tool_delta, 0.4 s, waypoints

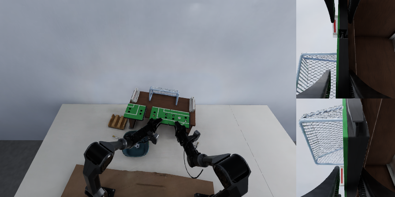R 187 764 461, -24 4 97, 0 100 -4, 20. L 84 762 484, 79 0 62, -1 100 1, 20. Camera 987, 1 75 66, 100 -1 0

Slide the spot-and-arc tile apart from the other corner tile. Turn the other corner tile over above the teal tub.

R499501503499500499480 L499503499499499499480
